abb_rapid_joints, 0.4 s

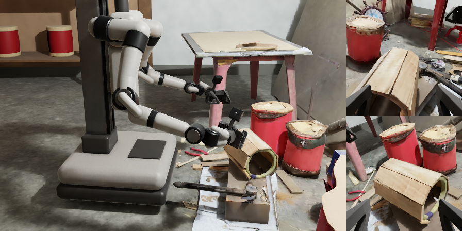R joints 6 32 6 -88 25 2 -75, 524 -199 390, 38 91 -17, 88 -41 -23, 69. L joints 23 33 12 -101 28 -8 -65, 473 206 380, 55 -83 -8, -82 -56 12, 65. Torso joints 200. Base. Camera 450 -1590 957, -12 93 -34, 99 13 0
T_ROB_R: MoveAbsJ [5.9,31.9,6.1,-87.9,24.7,2.0,-75.1], vmax, fine, tool0;
T_ROB_R: g_MoveTo 68.7;
T_ROB_L: MoveAbsJ [23.2,33.2,11.9,-101.2,28.3,-7.6,-65.4], vmax, fine, tool0;
T_ROB_L: g_MoveTo 64.8;
Set_torso [200.0];
Set_base [0.0,0.0,0.0];

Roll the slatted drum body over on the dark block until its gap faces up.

T_ROB_R: MoveAbsJ [3.8,30.5,5.4,-83.5,25.4,-1.1,-81.5], vmax, fine, tool0;
T_ROB_R: g_MoveTo 68.0;
T_ROB_L: MoveAbsJ [23.2,33.4,11.9,-101.2,28.5,-7.6,-65.5], vmax, fine, tool0;
T_ROB_L: g_MoveTo 63.9;
Set_base [-0.1,0.1,0.0];
